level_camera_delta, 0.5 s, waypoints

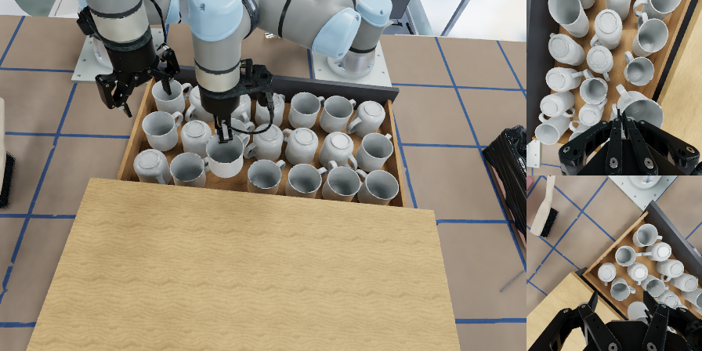R -191 533 459, -1 100 0, 74 0 67, 87. L -46 612 439, 0 100 -2, 21 -2 -98, 5. Camera 795, 6 87 49, 100 -7 0

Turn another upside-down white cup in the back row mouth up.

R490542490500500500501 L500541502495502499495
